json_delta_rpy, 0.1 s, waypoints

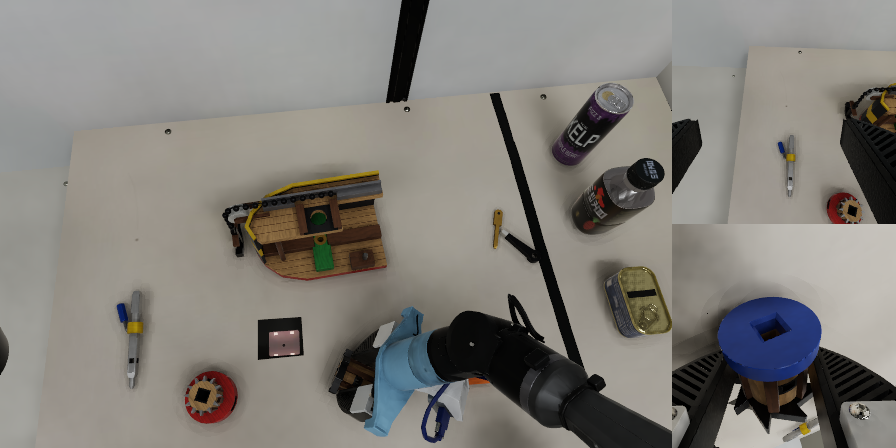R 173 -71 31, 1 51 -86, -85 46 27, 50. L 215 283 338, 78 -2 -62, 0 -100 3, 95. Camera 121 -39 710, 38 -4 -92, -11 -99 0

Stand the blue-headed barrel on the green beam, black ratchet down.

{"right": {"position": {"x": -2.2, "y": -1.3, "z": -4.1}, "rotation": {"roll": 0.0, "pitch": 0.2, "yaw": 0.0}, "grip": 0.08}, "left": {"position": {"x": 0.1, "y": -0.1, "z": 0.1}}}
